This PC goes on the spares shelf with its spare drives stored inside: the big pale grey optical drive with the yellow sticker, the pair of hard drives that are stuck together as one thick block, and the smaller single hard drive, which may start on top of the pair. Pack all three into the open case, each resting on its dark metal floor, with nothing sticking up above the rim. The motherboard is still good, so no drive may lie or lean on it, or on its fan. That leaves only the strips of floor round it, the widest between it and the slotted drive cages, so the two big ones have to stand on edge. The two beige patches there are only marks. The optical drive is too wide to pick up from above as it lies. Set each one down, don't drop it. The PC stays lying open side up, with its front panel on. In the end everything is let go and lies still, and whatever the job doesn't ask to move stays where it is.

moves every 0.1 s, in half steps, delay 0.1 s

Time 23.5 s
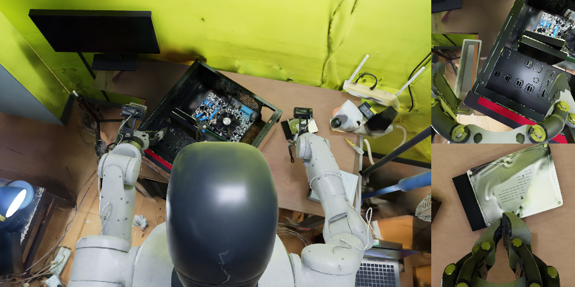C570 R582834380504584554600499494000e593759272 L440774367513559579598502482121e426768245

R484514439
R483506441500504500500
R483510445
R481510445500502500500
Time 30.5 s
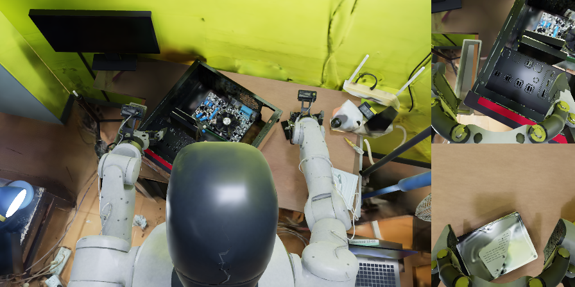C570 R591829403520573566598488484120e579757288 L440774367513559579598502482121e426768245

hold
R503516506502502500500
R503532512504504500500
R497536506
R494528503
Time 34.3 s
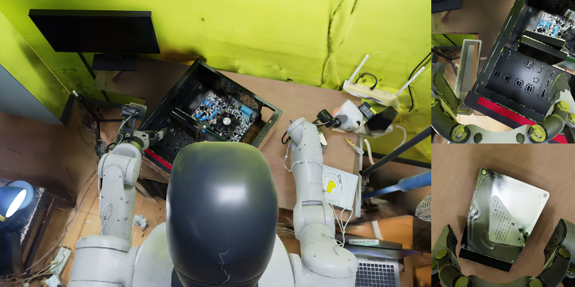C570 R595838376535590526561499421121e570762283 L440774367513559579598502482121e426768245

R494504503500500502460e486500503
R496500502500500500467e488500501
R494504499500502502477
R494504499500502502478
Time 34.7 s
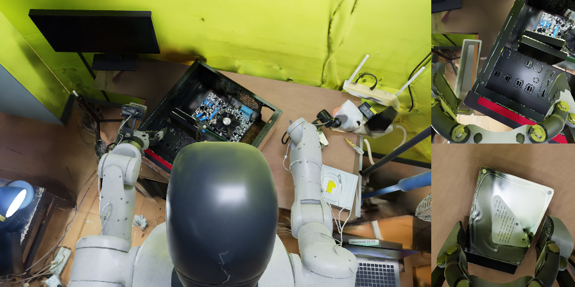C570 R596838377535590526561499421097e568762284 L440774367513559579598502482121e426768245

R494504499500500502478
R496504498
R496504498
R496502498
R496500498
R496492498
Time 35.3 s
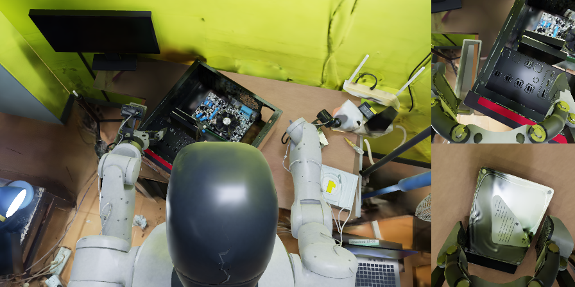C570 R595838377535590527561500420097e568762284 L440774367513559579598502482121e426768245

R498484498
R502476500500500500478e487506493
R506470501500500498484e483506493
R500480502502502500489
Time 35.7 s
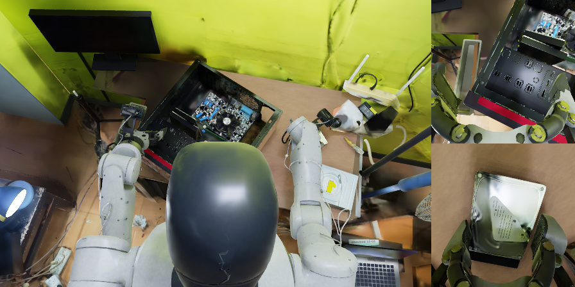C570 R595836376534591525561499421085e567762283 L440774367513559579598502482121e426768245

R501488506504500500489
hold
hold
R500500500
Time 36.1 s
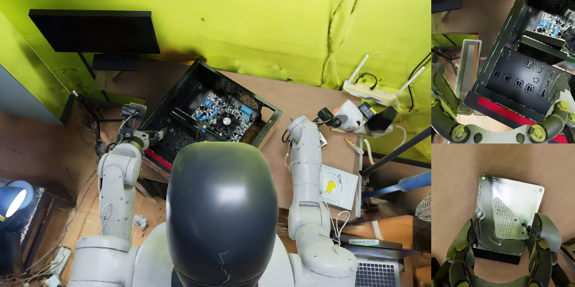C570 R595834376534590526561500421073e566763283 L440774367513559579598502482121e426768245

hold
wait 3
R502500496492514505532
R501498492487528509532
R500496500489526509522
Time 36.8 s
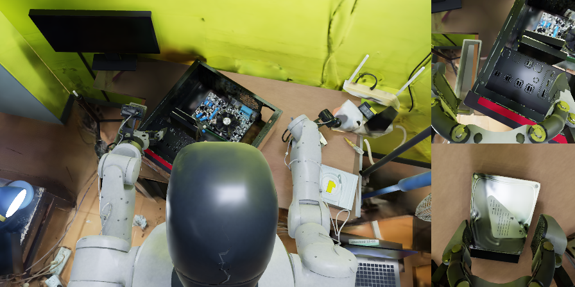C570 R595834374534592520555498416093e566762285 L440774367513559579598502482121e426768245

R498500502493522507506e474470545
R496516500494512505500e469478533
R486528503499504506500
R492526501
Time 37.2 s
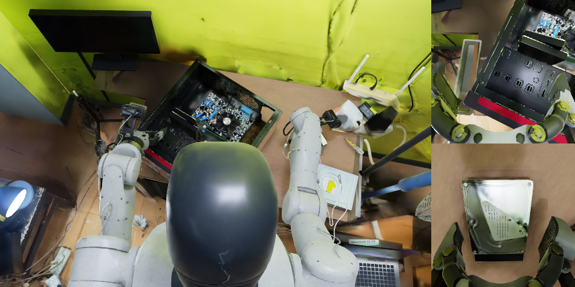C570 R596836374533594512544496410106e562757292 L440774367513559579598502482121e426768245

R496520500
R496508502500500500464
R496502502500500500464
R496498502500500500477
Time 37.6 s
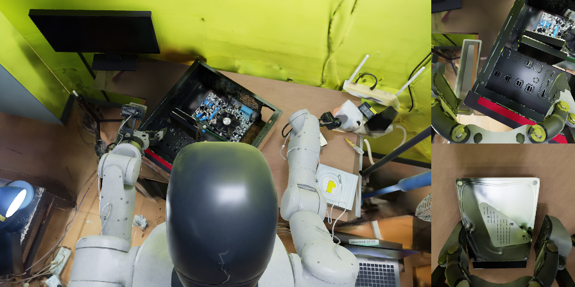C570 R595839374532594511544496410093e561755294 L440774367513559579598502482121e426768245

R498500500500500500481
R498500500500500500481
R498500500500500502481
hold
hold
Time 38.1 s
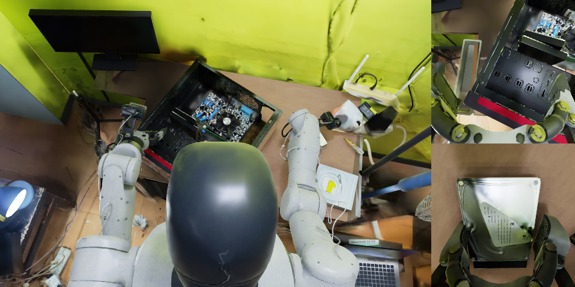C570 R595839374532594511544496410091e561756293 L440774367513559579598502482121e426768245

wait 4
R487500489500492500490
R472498476500484500490
R456498460500474496490
R443498449502466496490
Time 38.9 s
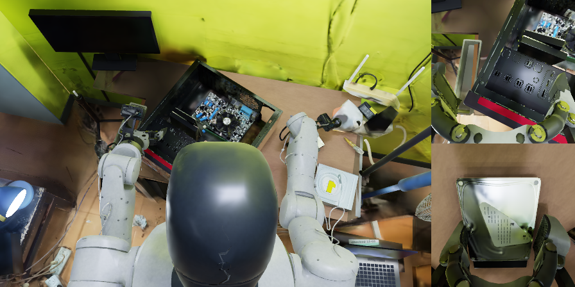C570 R590839371530594513551496414091e560760287 L440774367513559579598502482121e426768245

R442500439502470498490e455548408
R448500430500478498490e446536413
R449502424500490502490
R457500422
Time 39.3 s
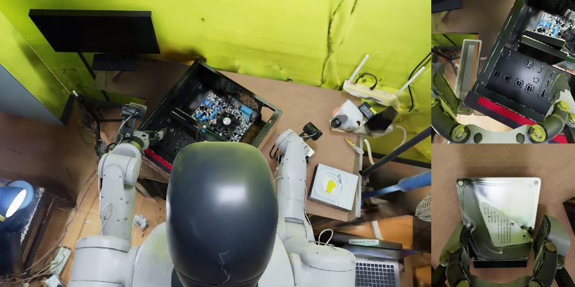C570 R579839359528594519566496425091e553769269 L440774367513559579598502482121e426768245

R466500417
R468500417500502500490e448506416
R470500414500506500490e442498419
R468500413500510502490
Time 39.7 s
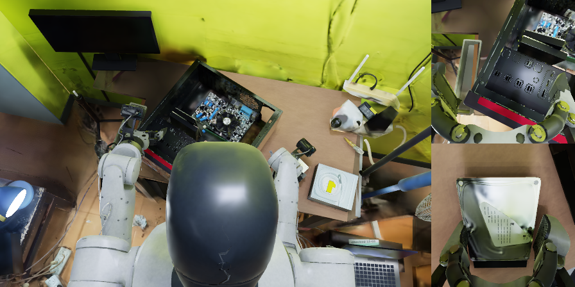C570 R572839340528594519566496425091e546772251 L440774367513559579598502482121e426768245

R483500445e487498447 Le500500500
R483500447500504498490
R489496469e499498464 Le500500500
R483502447500504500490
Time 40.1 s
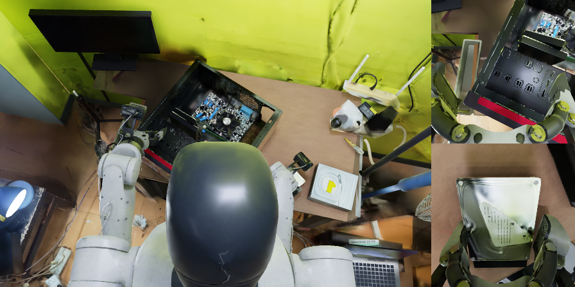C570 R568839330528594518563496422091e542771241 L440774367513559579598502482121e426768245

R491496467e505496461 Le500500500
R483502447500504500490
R482496437502504498490
R480500438
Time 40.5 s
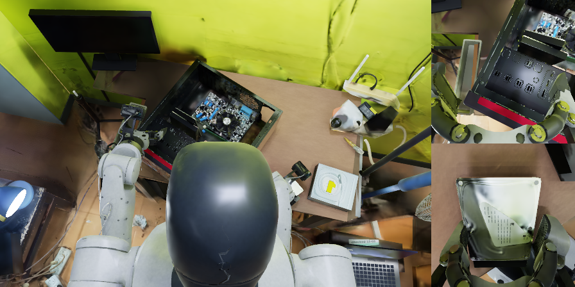C570 R565839318529594518560496420091e541770231 L440774367513559579598502482121e426768245

R487500469e503494472 Le500500500
R494498482
R499496492
R500498496e488496497
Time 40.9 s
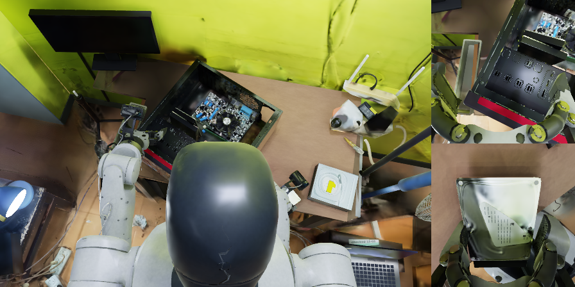C570 R563839313529594517560496420091e540768225 L440774367513559579598502482121e426768245

R502496502e488498503
R502498502
R504498502
R504498502
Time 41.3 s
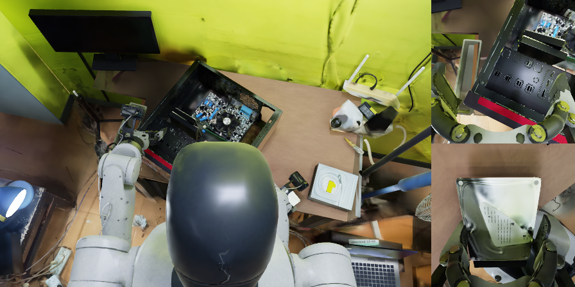C570 R563839313528594517560496420091e539767225 L440774367513559579598502482121e426768245

hold
R502500498
R500502496
R498504496500502500519
R498502498500502500519
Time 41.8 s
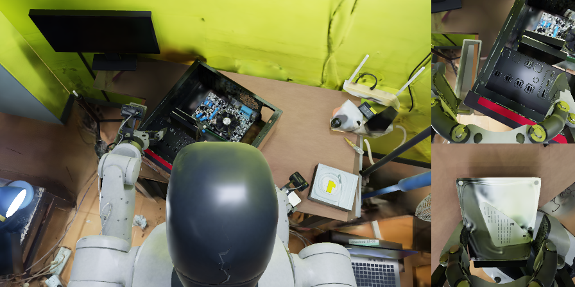C570 R563839313530594517560496420092e539767224 L440774367513559579598502482121e426768245

R498502498500500500514
R498502498
R496504496
R496504496
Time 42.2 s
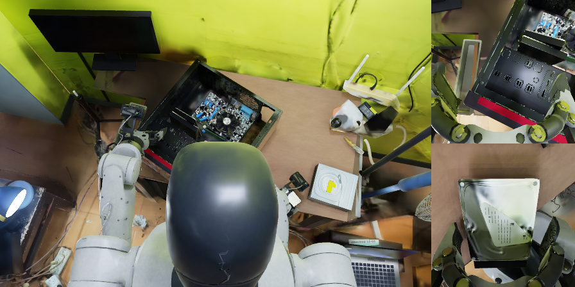C570 R564839313530594518560496420108e539767224 L440774367513559579598502482121e426768245

R498502498
R498480498
R498480500e514502497 Le500500500
R502470504
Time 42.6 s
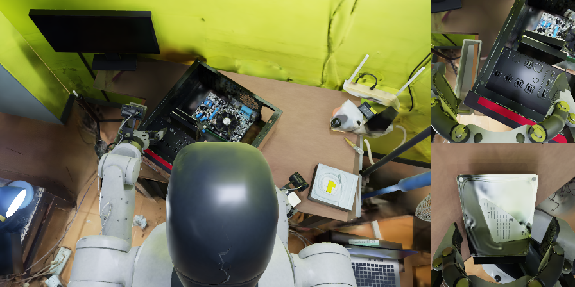C570 R563838312529594517560496420108e539767223 L440774367513559579598502482121e426768245

R508460481512498517486
R511452465525496532486e502464415
R527466439529496536476e506446393
R524480432532496541483
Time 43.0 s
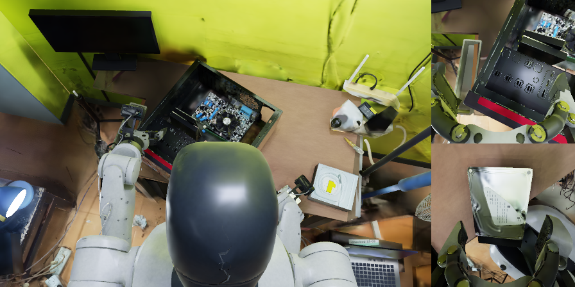C570 R562830309511595530562517423092e541763214 L440774367513559579598502482121e426768245

R530490429529496537475
R532494431529500536483
R525500440533504535480e519448440
R523508446535508535487e526458451
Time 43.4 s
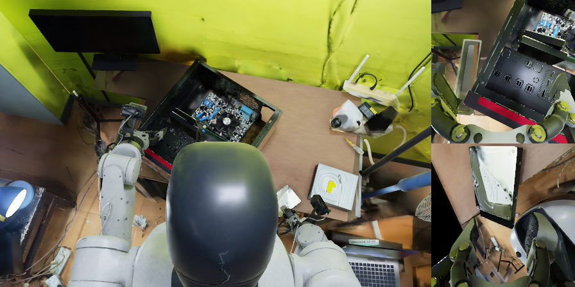C570 R564826298479578558550560438060e542751197 L440774367513559579598502482121e426768245

R516518454535512531487
R513522467537518527492
R502528482538524525494
R499532490538528523500e507514509
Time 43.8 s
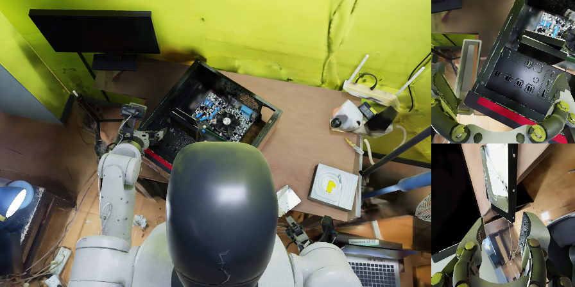C570 R565827293471555578532583454047e543748193 L440774367513559579598502482121e426768245

R494532503540530522500e512526519
R490536505540528522500
R491534511536528521500
R491532511532526517500
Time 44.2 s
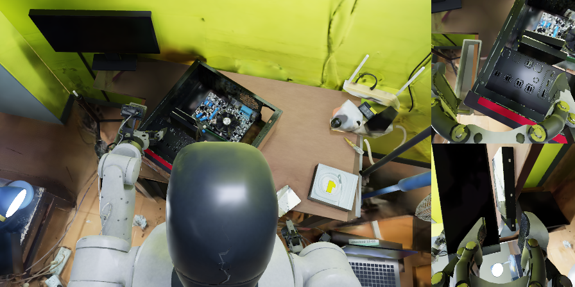C570 R564833293486520597508598481045e544753199 L440774367513559579598502482121e426768245

R493522511521518512500
R493518509511510509500e516522525
R501504506506504503500e515510511
R498504502
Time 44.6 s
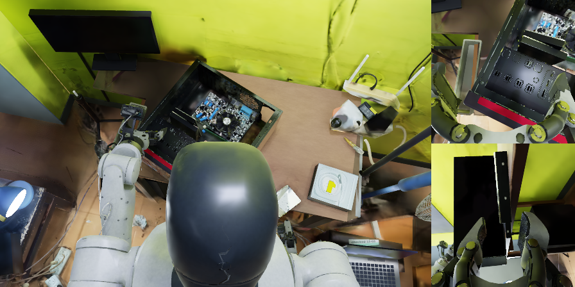C570 R563836294494509599500600491045e545759205 L440774367513559579598502482121e426768245

hold
R502498504
R502498504
R502498504
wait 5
R499500512
R498500526
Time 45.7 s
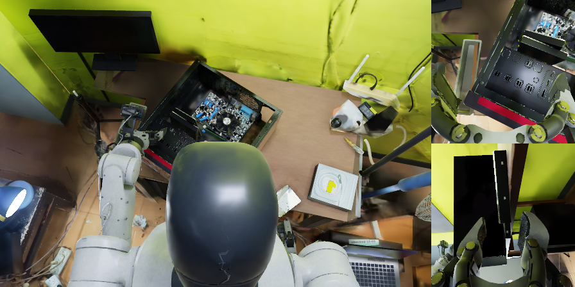C570 R563836295494509599501600491045e545759205 L440774367513559579598502482121e426768245

R498498540
R496498545
R497498538
R499498530
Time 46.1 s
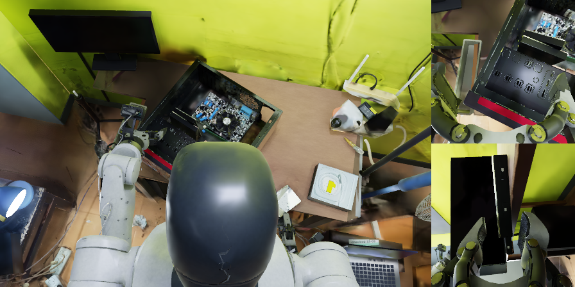C570 R563836302494509599501600491045e544761208 L440774367513559579598502482121e426768245

R497498516502502500464
R499498506502502500464
R498500500500500500478e511498493
R498498500500500500489e513496489
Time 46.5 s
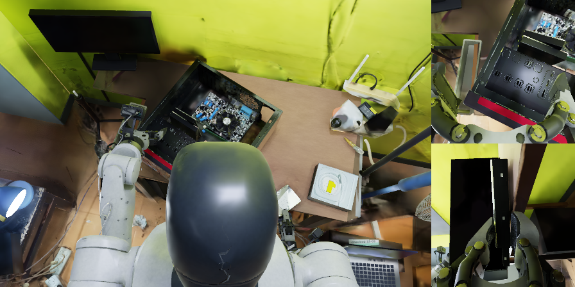C570 R563836306495508600501600492021e544762210 L440774367513559579598502482121e426768245

R496494496500498500489
R496490496500500500489
R500474500
R500462500
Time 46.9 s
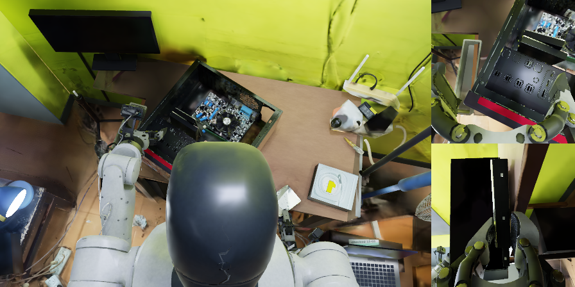C570 R563835305495509599501600491021e545761208 L440774367513559579598502482121e426768245

R500458500
R498460500e505478469
R496474500e510486479
R496488498
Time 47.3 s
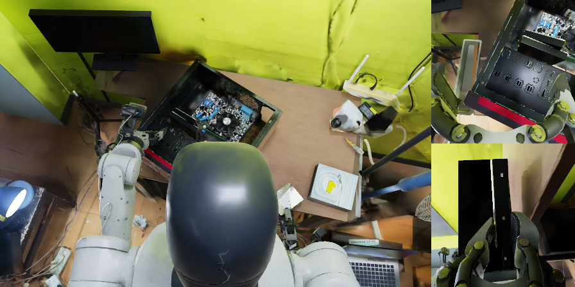C570 R563828305495509599501600491021e544757203 L440774367513559579598502482121e426768245

R498496500
R498496502
R498496502
R498496502
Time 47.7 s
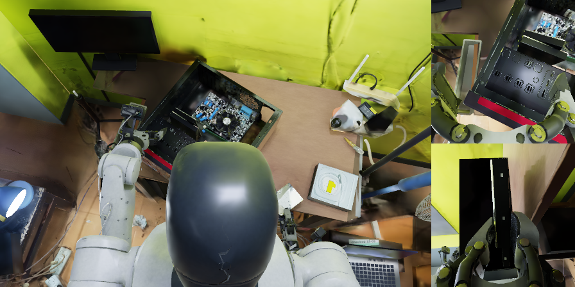C570 R563828305495509599501600491021e544757202 L440774367513559579598502482121e426768245

R500496502
hold
hold
hold
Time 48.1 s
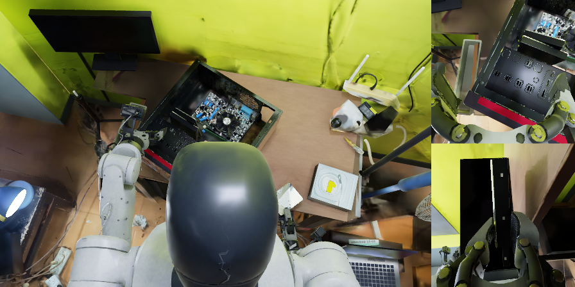C570 R563827305495509600501600491021e544757202 L440774367513559579598502482121e426768245

hold
R501484512497496494490
R500468524495492486490
R502432548491484471490
R506406564488480461490
R511384575490480455490e528482473
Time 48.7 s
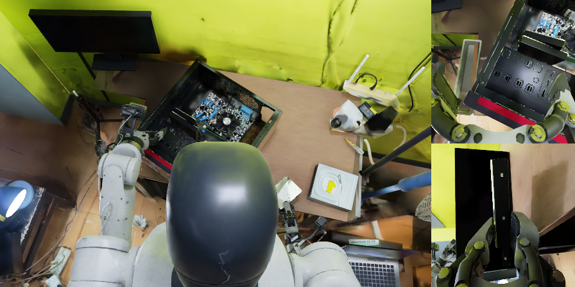C570 R562819312487517598517597485021e544754200 L440774367513559579598502482121e426768245

R507386578490478455490e543494484
R493386581490476455490
R492388587490480457490
R486384594492482459490
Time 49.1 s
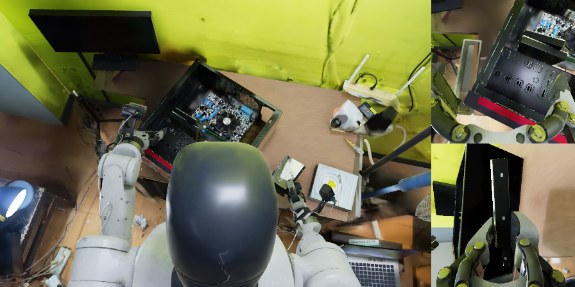C570 R563800327481534592549584479021e551755199 L440774367513559579598502482121e426768245

R483386596492484459490
R475386599492486461490
R473384601494488460490
R465386604496486458490
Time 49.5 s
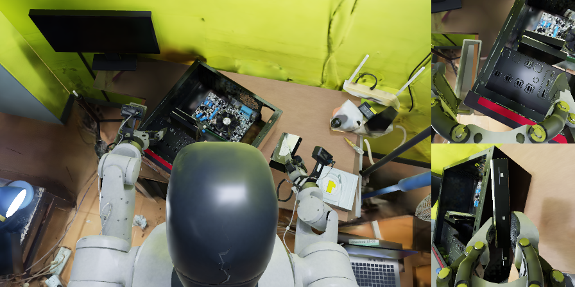C570 R559781345484550585573564476021e563765215 L440774367513559579598502482121e426768245

R461390606496486456490
R441412604496490452490
R427432603497492448490e513484706
R399476579500494452490e451488647
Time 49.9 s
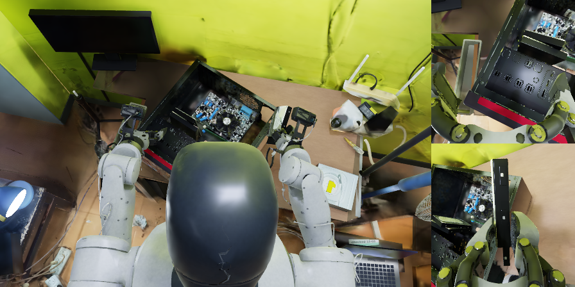C570 R550765363496561579591534478021e577770251 L440774367513559579598502482121e426768245

R383508561502500460490
R376548533497500466490
R386562524499504470490e383506515
R417584518490514481490e367504494
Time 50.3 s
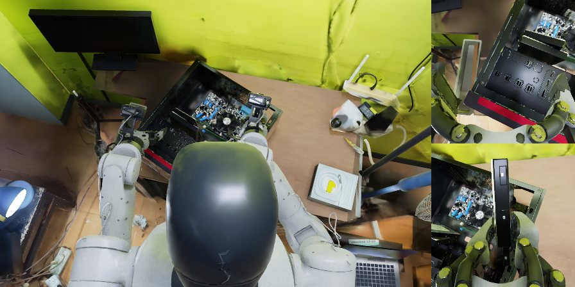C570 R530770374515559579597504478021e565768271 L440774367513559579598502482121e426768245

R434608506477524492490
R482610504468534503490
R512600505465538511490e409472518
R533582509469538513490e417470518
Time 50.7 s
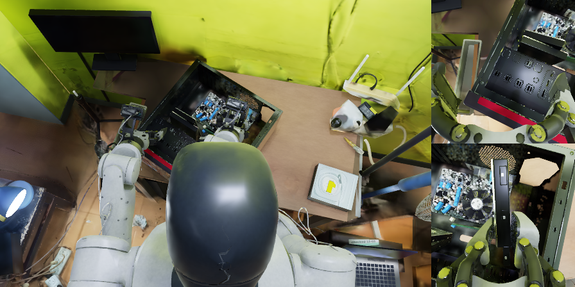C570 R523794376533573560590494458021e543766273 L440774367513559579598502482121e426768245

R526578502469534515490
R520550502481524510490
R515526507490516505490e465478515
R507508505496508502490e468484503
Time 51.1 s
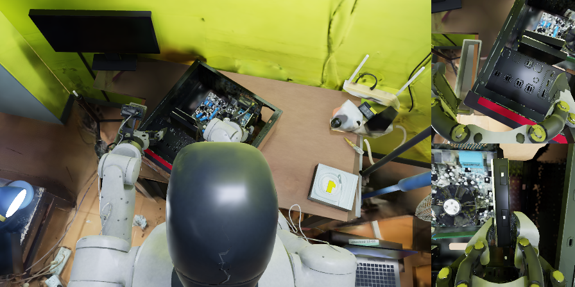C570 R527806375536583542583492444021e534762277 L440774367513559579598502482121e426768245

R496502502
R498496504
R502496504
R502494504
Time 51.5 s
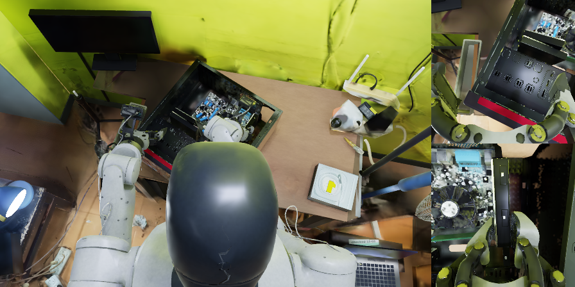C570 R527807375536584540582492443021e531761277 L440774367513559579598502482121e426768245

R502494504
R502496502
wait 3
R504514502
R508528503
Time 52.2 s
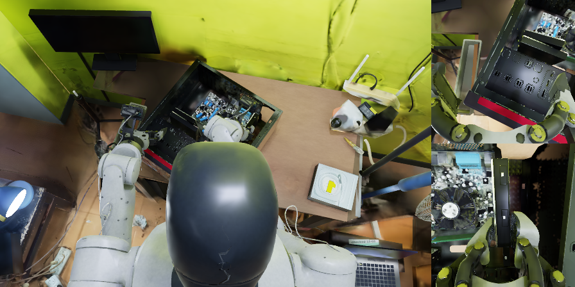C570 R527806376536584541581493442021e531760277 L440774367513559579598502482121e426768245

R512542501
R514544503e492498499
R514542503e490496499
R504540500
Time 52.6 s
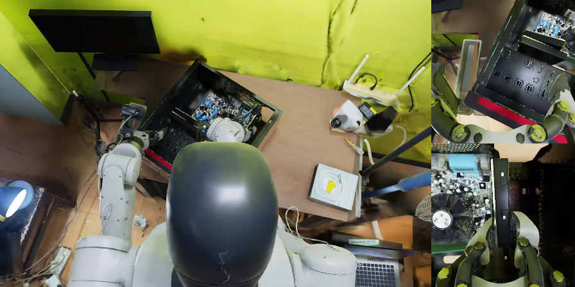C570 R530813377537583541581493442021e531760277 L440774367513559579598502482121e426768245

R502530498
R502518500
R502510502
R502508500
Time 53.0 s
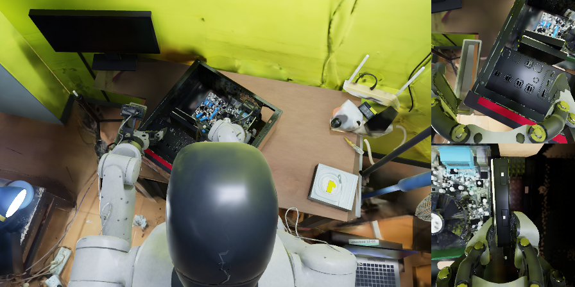C570 R530818377536584540581493442021e531760277 L440774367513559579598502482121e426768245

R502506498
R500506498
R500506498
R500506498
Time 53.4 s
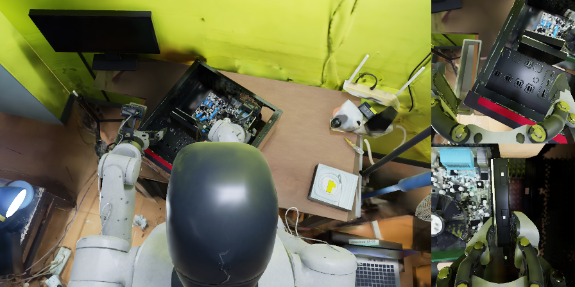C570 R530818378536584541581493442021e531760277 L440774367513559579598502482121e426768245

R502506496
R500504496
R500504496
R500504496
R500504498
R500504498
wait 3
R502500500500500500519
R502498500500500500518
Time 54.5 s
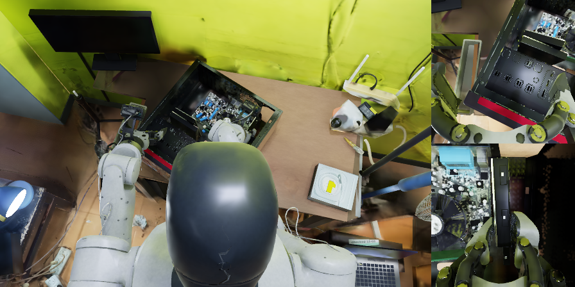C570 R530819378536584540581493442023e531760278 L440774367513559579598502482121e426768245

R502496500500500500513
R500494502
R500494504
R500496504
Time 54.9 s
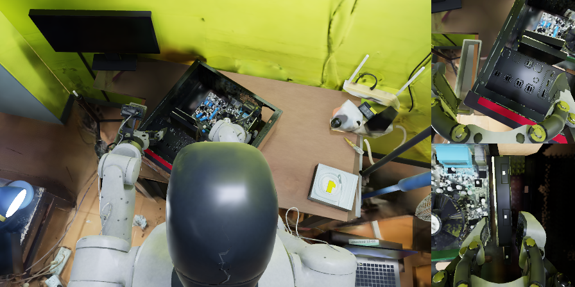C570 R530819377536584540581493442038e531760277 L440774367513559579598502482121e426768245

R500494504
R500496502
R500496502
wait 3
R496484500
R494466499
R490448501
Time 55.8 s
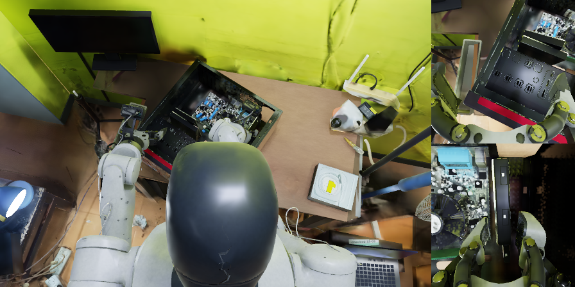C570 R530817377536584540581492442038e531760277 L440774367513559579598502482121e426768245

R488440499
R489416515506492499500
R493394531512484501500
R513382529518478500507
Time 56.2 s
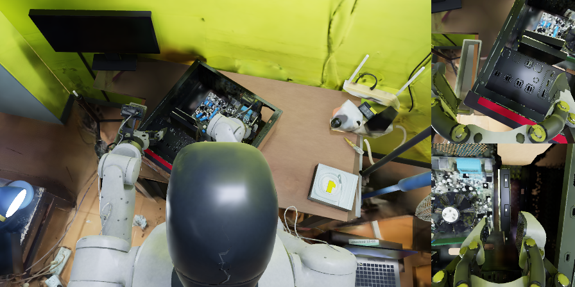C570 R528803378535584543584493446038e530760277 L440774367513559579598502482121e426768245

R534380519520476500507e517514486
R558410493518478498516e529528469
R572436473516480501513
R560466473510488501511
